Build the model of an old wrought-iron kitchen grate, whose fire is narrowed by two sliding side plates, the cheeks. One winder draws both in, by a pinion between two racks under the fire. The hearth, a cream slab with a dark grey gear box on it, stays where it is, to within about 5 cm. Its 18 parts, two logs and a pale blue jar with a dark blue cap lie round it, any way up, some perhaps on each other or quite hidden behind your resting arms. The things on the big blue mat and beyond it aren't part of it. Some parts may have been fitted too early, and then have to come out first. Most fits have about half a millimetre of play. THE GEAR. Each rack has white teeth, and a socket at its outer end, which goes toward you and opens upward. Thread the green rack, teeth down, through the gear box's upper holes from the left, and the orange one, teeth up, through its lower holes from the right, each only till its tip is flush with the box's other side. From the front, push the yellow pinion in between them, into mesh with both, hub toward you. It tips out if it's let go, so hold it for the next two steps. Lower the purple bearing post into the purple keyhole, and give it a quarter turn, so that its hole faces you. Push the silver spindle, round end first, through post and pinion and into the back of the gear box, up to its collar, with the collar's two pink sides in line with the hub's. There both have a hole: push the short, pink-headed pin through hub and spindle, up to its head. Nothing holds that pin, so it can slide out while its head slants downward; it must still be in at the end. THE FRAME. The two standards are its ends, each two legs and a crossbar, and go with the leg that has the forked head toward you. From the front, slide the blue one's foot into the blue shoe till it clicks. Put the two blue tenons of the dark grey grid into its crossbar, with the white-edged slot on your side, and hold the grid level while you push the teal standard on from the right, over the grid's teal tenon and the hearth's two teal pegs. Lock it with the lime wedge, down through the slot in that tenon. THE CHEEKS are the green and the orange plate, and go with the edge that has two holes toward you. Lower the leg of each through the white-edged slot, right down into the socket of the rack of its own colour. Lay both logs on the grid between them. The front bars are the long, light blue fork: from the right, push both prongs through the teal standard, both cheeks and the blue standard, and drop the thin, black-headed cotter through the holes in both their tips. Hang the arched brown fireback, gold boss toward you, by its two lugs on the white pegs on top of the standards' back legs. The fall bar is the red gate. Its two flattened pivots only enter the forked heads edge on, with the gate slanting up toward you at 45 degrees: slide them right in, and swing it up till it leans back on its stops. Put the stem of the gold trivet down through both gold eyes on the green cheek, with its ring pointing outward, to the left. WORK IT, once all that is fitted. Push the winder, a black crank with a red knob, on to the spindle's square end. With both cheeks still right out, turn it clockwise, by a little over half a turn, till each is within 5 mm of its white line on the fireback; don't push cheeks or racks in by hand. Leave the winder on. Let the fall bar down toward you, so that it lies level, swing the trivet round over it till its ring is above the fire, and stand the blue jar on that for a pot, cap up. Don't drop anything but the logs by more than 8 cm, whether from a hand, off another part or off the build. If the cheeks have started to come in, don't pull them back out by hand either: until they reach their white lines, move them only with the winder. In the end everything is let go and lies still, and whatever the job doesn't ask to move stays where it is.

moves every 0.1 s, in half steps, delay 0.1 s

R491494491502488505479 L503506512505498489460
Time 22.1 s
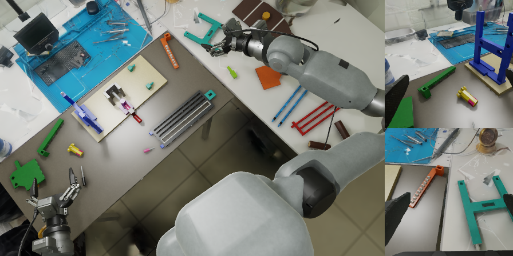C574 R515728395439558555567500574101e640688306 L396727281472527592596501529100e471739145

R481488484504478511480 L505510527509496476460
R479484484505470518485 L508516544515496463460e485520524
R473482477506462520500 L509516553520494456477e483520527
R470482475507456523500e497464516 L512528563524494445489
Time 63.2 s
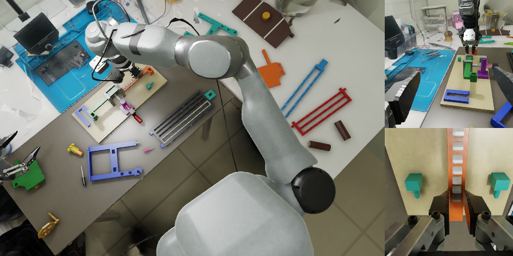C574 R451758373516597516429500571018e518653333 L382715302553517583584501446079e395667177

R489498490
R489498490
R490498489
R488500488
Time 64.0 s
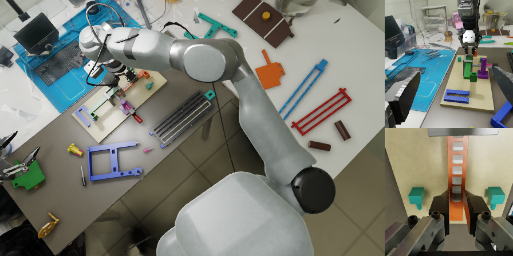C574 R448758369516597516429500571018e516654332 L382715302553517583584501446079e395667177

R490498489
R490500489
R487500490
R488500488
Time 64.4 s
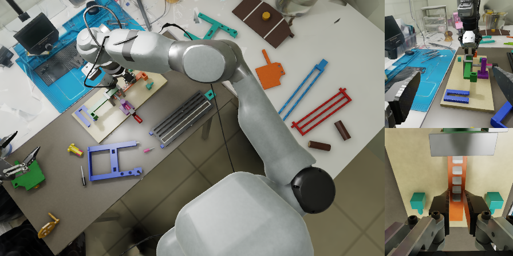C574 R446758367516597516429500571018e515655332 L382715302553517583584501446079e395667177

R488500488
R489498490
R488498488
R486500487
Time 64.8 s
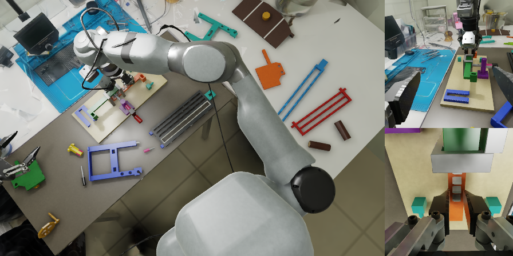C574 R444758366516597516429500571018e515657332 L382715302553517583584501446079e395667177

R489500490
R492500494
R495498496
R495498496
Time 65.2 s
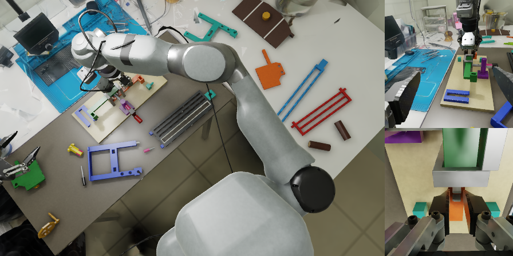C574 R443759364516597516429500571018e515659333 L382715302553517583584501446079e395667177

R495498497
R495498497
R496500498
hold
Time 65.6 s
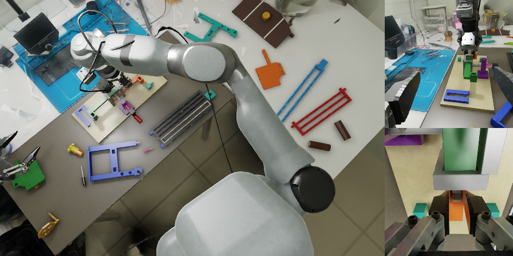C574 R443758364516597516429500571018e514660333 L382715302553517583584501446079e395667177

hold
R498498499499500502524
R498498499499500502524
R500500500500500500520
R500500500500500500506
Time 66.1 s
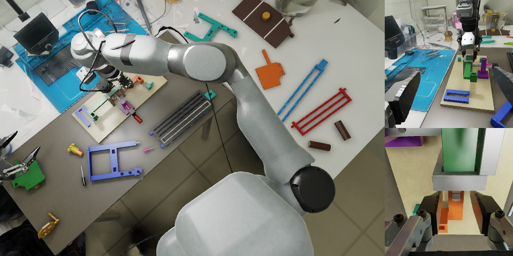C574 R442758364516598515429500571037e515660333 L382715302553517583584501446079e395667177

hold
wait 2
R499492502502500501500
R497484501
R495472497
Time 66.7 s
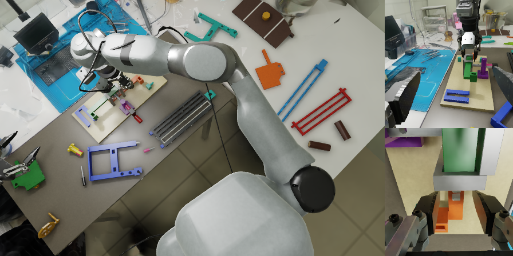C574 R442758364515597516429500571040e515659333 L382715302553517583584501446079e395667177

R494464493
R492460489
R492460489
R494476493
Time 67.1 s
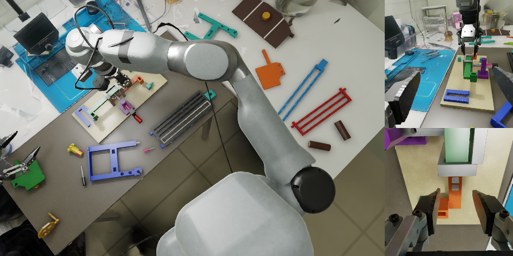C574 R441751363516597516430499571040e515656332 L382715302553517583584501446079e395667177

R497490496
R499498497
R498500499
R498500499
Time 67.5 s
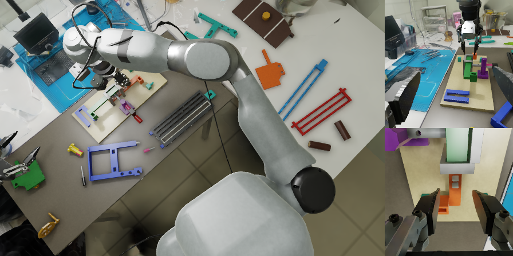C574 R441749363515597516429499571040e515655332 L382715302553517583584501446079e395667177

hold
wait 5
R513492495506486501500
R527486490510474502500
R542474480514460504500
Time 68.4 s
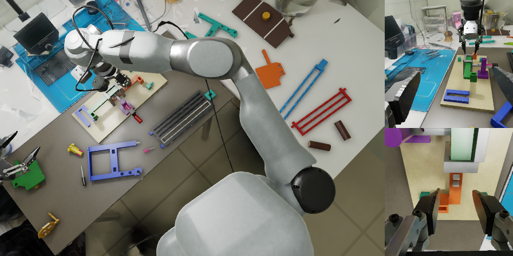C574 R442748362514597520425497566040e519653333 L382715302553517583584501446079e395667177

R550470473518450504500e583416510
R550470450521438503500e582410499
R553472439522430501500
R533484414519428498500
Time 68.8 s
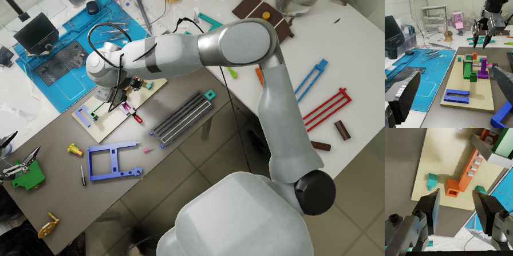C574 R450742357499593536406486532040e533639335 L382715302553517583584501446079e395667177

R512494399518428495500
R499504402515428492500
R496508414515430492500
R497514439516438494500
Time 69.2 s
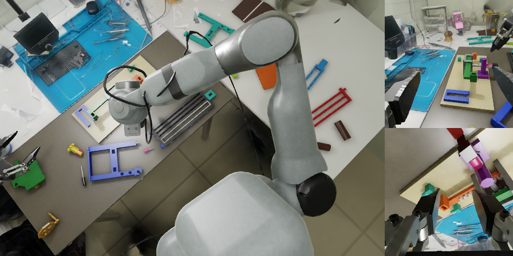C574 R451740339480588542403488480040e540630333 L382715302553517583584501446079e395667177

R504520458514444493500
R510520478511454494500e516504508
R512520488511460496500e522510515
R511520490506470496500
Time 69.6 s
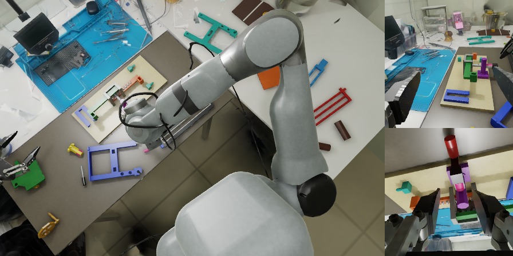C574 R449743332466584541418495443040e541628332 L382715302553517583584501446079e395667177

R511518492504478495500
R506512496505482498500
R507508499505486498500e512512512
R507504499502492496500e512514512
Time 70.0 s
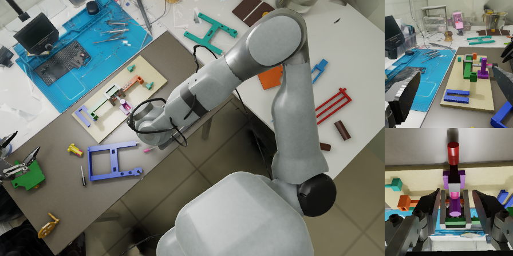C574 R450745331461583539429500430040e543629333 L382715302553517583584501446079e395667177

R504504495
hold
hold
hold
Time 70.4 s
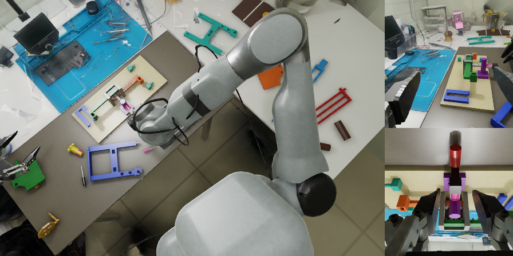C574 R451746330461584539430501428040e544631334 L382715302553517583584501446079e395667177

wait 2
R493514506501502503500
R484530515
R484538515501502503500
R485532517e486536516
R490528513e492536518
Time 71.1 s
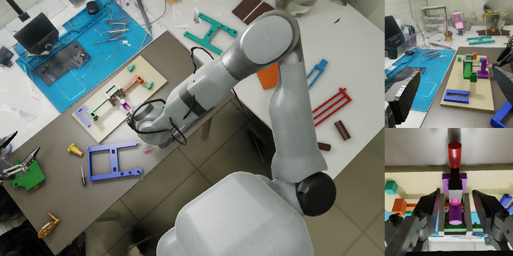C574 R448751333460582540429500429040e541634336 L382715302553517583584501446079e395667177

R491524509
R492516507
R492512507
R496506505e502516510
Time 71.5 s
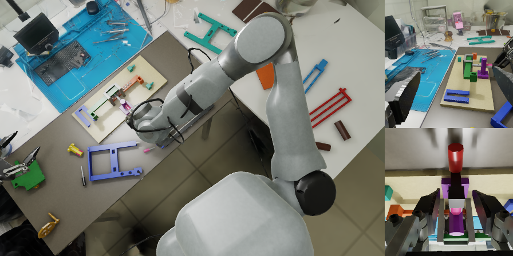C574 R446755335460582540429499430040e540639338 L382715302553517583584501446079e395667177

Re505514509
hold
hold
hold
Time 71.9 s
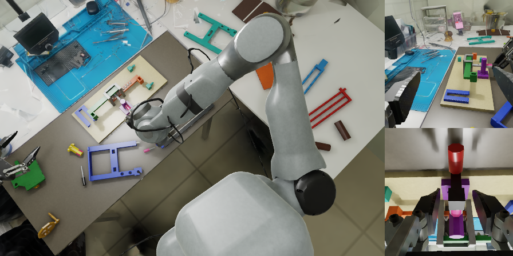C574 R446756335460583540429499430040e540641339 L382715302553517583584501446079e395667177

hold
R500500500500498500460
R500500500500498500460
R502500501500500500473
R502500501500500500485
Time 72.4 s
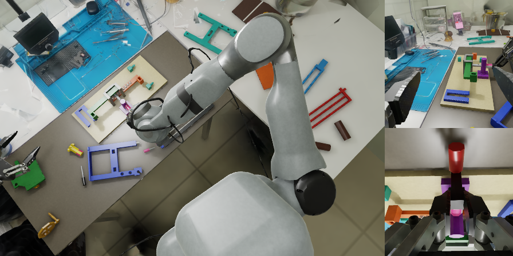C574 R446755335460582540429499429017e541641339 L382715302553517583584501446079e395667177

R500500500500500500485
R500500500500500500485
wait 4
R504500495
R511500492
R510500493
R509500495
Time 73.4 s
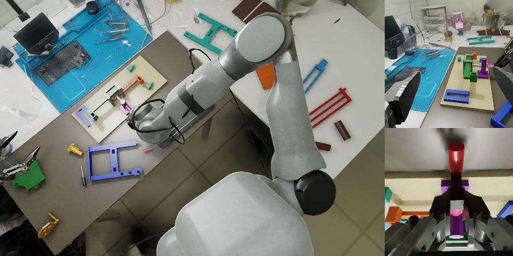C574 R447755334459582539429499429017e541641339 L382715302553517583584501446079e395667177

R510500493e511516510
R511500492e512518512
R509502486
R509500486
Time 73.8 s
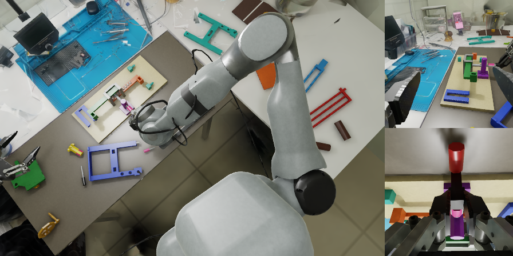C574 R448755333460582540429500429017e542643340 L382715302553517583584501446079e395667177

R509500486
R508500488
R506498492e507512508
R504498495e507512508
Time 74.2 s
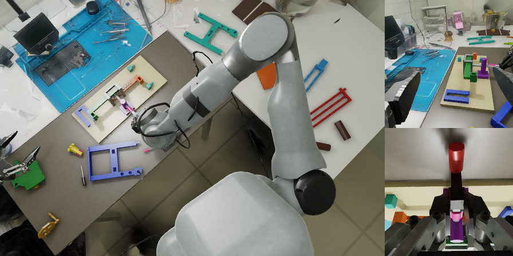C574 R450755331460582540429500429017e543643341 L382715302553517583584501446079e395667177

R501502494
R500500496
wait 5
R511500494496504500490
R521498488490510502490
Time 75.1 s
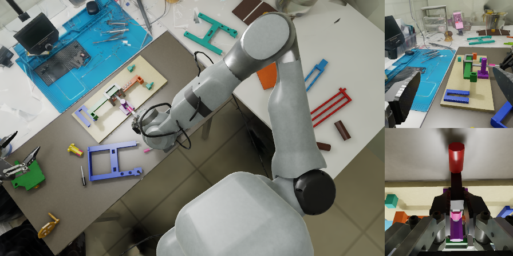C574 R451755331460583539429499430017e544645342 L382715302553517583584501446079e395667177

R522498495486516502490
R520500505483518503490
R517498517482522505490
R512496521481524507490
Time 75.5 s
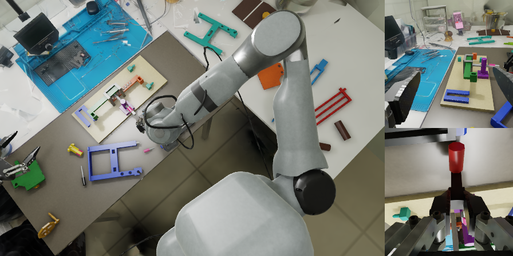C574 R456755330463586535422491439017e551646344 L382715302553517583584501446079e395667177

R511496523481526509490
R514496522479530508490
R518498524475532506490
R516498527474534508490
